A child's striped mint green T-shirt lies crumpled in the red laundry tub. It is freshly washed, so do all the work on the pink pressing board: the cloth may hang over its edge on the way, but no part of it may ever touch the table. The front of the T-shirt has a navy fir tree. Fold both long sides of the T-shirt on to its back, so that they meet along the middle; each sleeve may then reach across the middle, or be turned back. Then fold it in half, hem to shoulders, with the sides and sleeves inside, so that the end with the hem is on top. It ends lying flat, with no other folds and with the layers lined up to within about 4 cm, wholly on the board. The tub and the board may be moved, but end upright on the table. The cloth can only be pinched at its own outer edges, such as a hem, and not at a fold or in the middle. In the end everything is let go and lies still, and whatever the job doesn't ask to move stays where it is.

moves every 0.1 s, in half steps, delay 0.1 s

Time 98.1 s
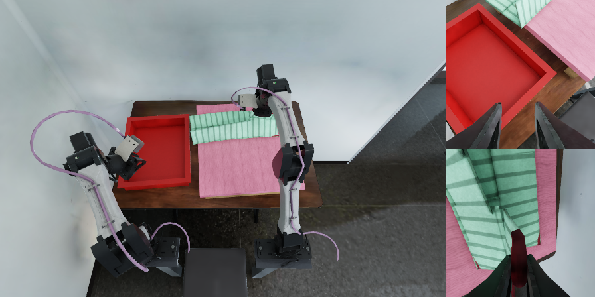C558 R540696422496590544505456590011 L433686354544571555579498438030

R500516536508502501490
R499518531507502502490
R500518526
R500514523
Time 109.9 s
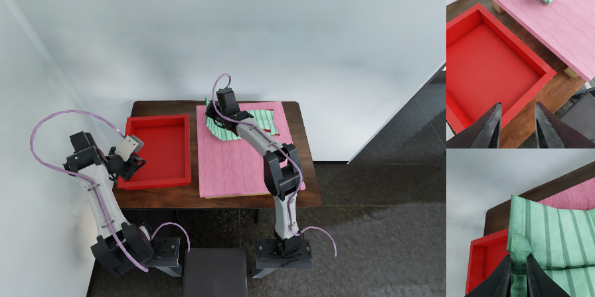C558 R490695425450553569574568501011 L433686354544571555579498439030

R540390496505492567490
R542386495507492566490
R546386494508492568490
R551386493509492565490
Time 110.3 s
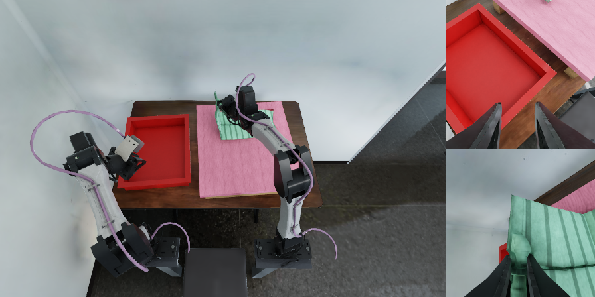C558 R501689427439540569552585496011 L433686354544571555579498439030

R558394492510490561490
R563402493511490555490
R550412488512490544490
R551420487514490537490
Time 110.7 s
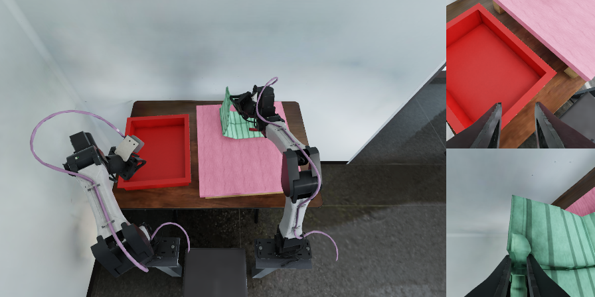C558 R514685429433526570529595492011 L433686354544571555579498439030

R556424486516490536490
R558430486516490533490
R568440489515490532490
R569452490514490530490
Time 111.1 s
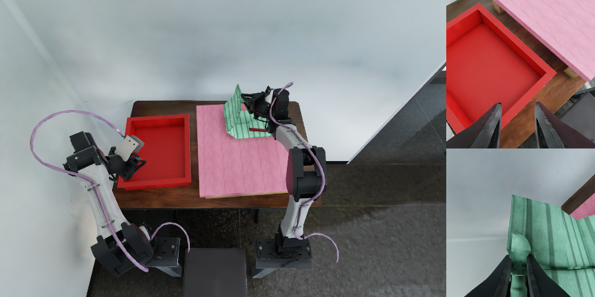C558 R526682430431515571514599492011 L433686354544571555579498439030

R564466490513490528490
R561494492510490525490
R557514495507488525490
R553522496508488522490
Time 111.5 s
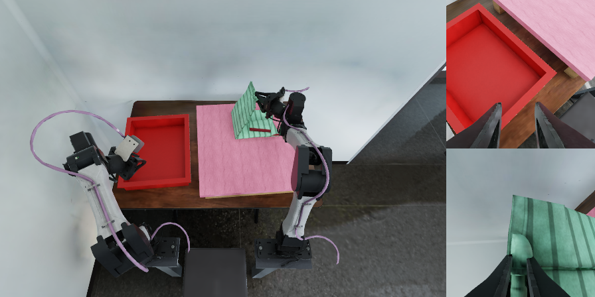C558 R538683431430505571500600494011 L433686354544571555579498439030

R552526494508490519490
R551524493511490517490
R547524491511490514490
R547532491510490512490
